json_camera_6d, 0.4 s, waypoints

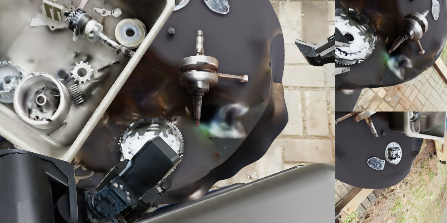R 243 -157 675, -53 -39 76, 64 -77 5, 107. L -20 102 696, 40 -21 89, 68 72 -14, 32. Camera 797, 0 -21 -98
{"right": {"position": [0.243, -0.157, 0.675], "rotation": [-0.564, -0.508, -0.651, 0.637, -0.770, 0.048], "gripper": 0.107}, "left": {"position": [-0.020, 0.102, 0.696], "rotation": [0.610, -0.664, -0.432, 0.682, 0.718, -0.140], "gripper": 0.032}}

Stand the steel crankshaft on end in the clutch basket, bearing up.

{"right": {"position": [0.210, -0.143, 0.688], "rotation": [-0.811, -0.212, -0.545, 0.250, -0.968, 0.005], "gripper": 0.107}, "left": {"position": [-0.117, 0.127, 0.649], "rotation": [0.550, -0.588, -0.593, 0.640, 0.753, -0.153], "gripper": 0.032}}
